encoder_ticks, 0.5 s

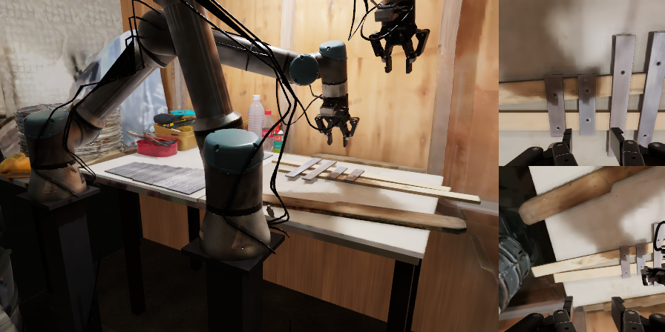R joints 40 -104 104 -106 -78 -35, 437 -533 365, 34 -8 -94, 22 97 0, 46. L joints 27 -41 55 -114 -73 -59, 565 -355 125, 34 -1 -94, 4 100 0, 46. Camera -571 -664 385, 83 47 -29, 49 -87 0
2506,861,3235,836,1159,1649,46,2352,1579,2679,749,1220,1374,46

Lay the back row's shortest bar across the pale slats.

2506,861,3235,836,1159,1649,46,2356,1450,2828,726,1219,1378,46
